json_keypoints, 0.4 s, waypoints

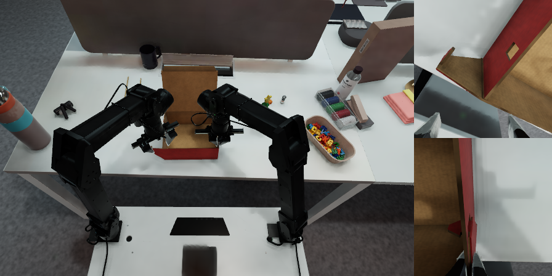R 297 -62 85, -5 0 -100, 3 -100 0, 5. L 261 146 114, -5 -5 -100, 56 -83 2, 54. Camera -182 -1 871, 54 -2 -84, 0 -100 3
{"right": {"points": [302.9, -62.5, 204.7, 296.7, -49.9, 84.8, 297.4, -74.9, 84.8]}, "left": {"points": [267.0, 151.9, 234.0, 281.9, 114.9, 114.9, 240.6, 176.8, 113.8]}}

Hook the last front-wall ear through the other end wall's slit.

{"right": {"points": [302.8, -62.7, 204.5, 296.7, -52.7, 84.6, 297.3, -72.7, 84.6]}, "left": {"points": [275.9, 154.6, 233.0, 291.8, 119.9, 113.3, 249.9, 181.7, 113.1]}}
